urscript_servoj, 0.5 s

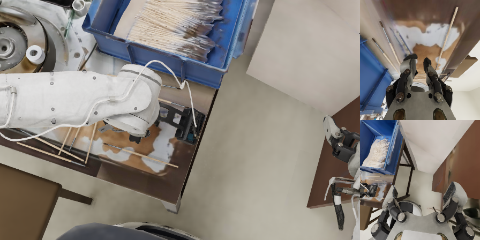R joints -67 -41 80 -135 -49 32 76, 452 -238 284, 79 13 -60, 16 -99 -2, 120. L joints 13 -56 7 -95 30 -23 -70, 379 137 37, 4 0 -100, -100 -2 -4, 15. Camera 196 -7 996, 22 8 -97, 32 -95 0
servoj([-1.1691, -0.7099, 1.3900, -2.3577, -0.8479, 0.5560, 1.3300]) # right
rq_move(0) # right
servoj([0.2258, -0.9764, 0.1142, -1.6594, 0.5251, -0.4038, -1.2161]) # left
rq_move(223) # left

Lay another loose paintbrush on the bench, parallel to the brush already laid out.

servoj([0.1952, -1.0669, 0.0955, -1.3971, 0.5224, -0.5731, -1.1484]) # left
rq_move(221) # left
